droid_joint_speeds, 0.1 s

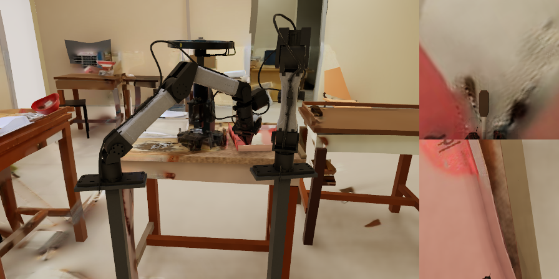R joints -24 78 64 -60 0 0, 257 -397 134, 24 -11 -96, -41 -91 0, 0. L joints -68 143 122 -51 -13 -30, 242 -222 19, 32 -21 -93, -59 -81 -2, 10. Camera -873 83 413, 94 -12 -31, -13 -99 0

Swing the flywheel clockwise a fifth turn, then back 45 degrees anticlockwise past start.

[0.00, 0.00, 0.00, 0.00, 0.00, 0.00, 1.00, -0.01, -0.03, 0.11, -0.14, 0.00, -0.01, 0.88]
